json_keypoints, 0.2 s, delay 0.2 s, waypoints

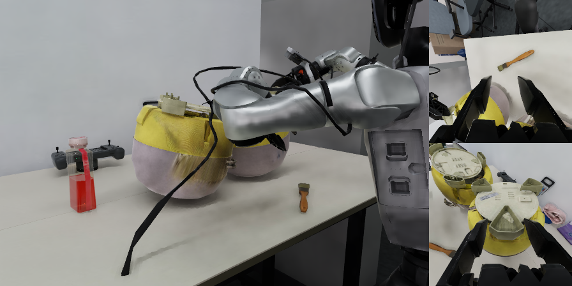R 424 -145 250, 61 65 -46, 78 -60 19, 60. L 239 33 162, -12 -64 -76, -5 77 -64, 43. Camera -239 652 319, 74 -64 -21, -65 -76 0
{"right": {"points": [351.3, -223.5, 304.9, 393.1, -121.7, 242.6, 455.4, -169.2, 257.9]}, "left": {"points": [253.5, 110.4, 253.3, 237.1, 57.8, 142.1, 240.1, 9.2, 182.7]}}

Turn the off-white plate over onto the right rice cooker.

{"right": {"points": [354.1, -223.8, 299.7, 411.2, -133.8, 241.2, 441.9, -157.2, 248.3]}, "left": {"points": [247.6, 89.7, 245.1, 239.0, 50.9, 127.5, 231.7, -2.0, 162.9]}}
